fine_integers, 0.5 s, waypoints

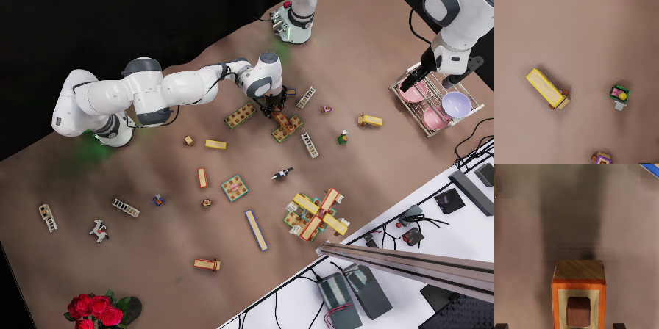R 327 167 58, 26 1 -97, -14 99 -3, 65. L 611 487 464, 6 -2 -100, 8 -100 2, 88. Camera 724 -233 1329, -19 12 -97, 53 85 0
32737,16725,5751,-2139,28696,-98,6501,61124,48742,46422,31152,1282,937,8760

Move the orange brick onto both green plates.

32939,17598,4233,-1807,28719,138,6535,61123,48741,46425,31151,1281,938,8760
